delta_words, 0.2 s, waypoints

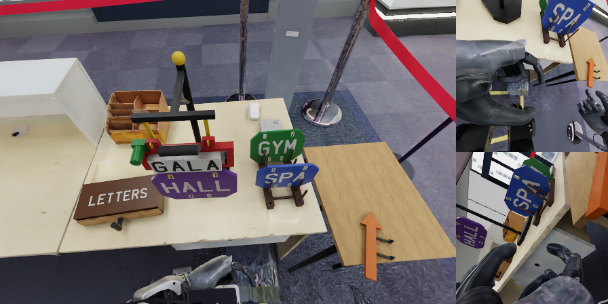R 278 587 8, -47 2 88, 40 90 19, 40, tips 72 92 130, 61 142 130, 38 110 68, 21 117 74, -1 120 70. L 24 535 -1, 78 43 -45, -40 -21 -89, 49, tips 55 -87 138, 44 -153 138, 17 -115 74, -1 -124 83, -22 -128 77. Camera 638, -3 82 58, 100 3 0

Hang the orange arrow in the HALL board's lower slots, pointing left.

R right 24 down 13 away 3 tipnear 3 cw 7 tipleft 5 open 4t500501500i500499500 L right 0 open 4t500499500i500500500r500500500l500500500
